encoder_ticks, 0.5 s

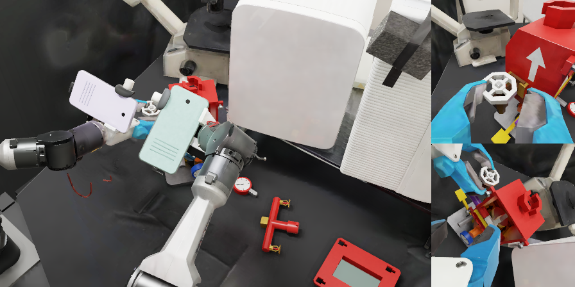R joints 12 84 -88 39 67 35, 374 -51 276, 44 64 -64, 82 2 58, 58. L joints -46 82 -68 59 49 64, 418 98 210, 90 -2 -44, -3 -100 -2, 49. Camera -191 -482 1119, 53 34 -78, 54 -84 0
2185,3002,1050,2497,2806,2452,58,1529,2984,1278,2716,2609,2778,49

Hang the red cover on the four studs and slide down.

2099,2934,1147,2468,2812,2396,58,1472,2856,1318,2680,2659,2816,50
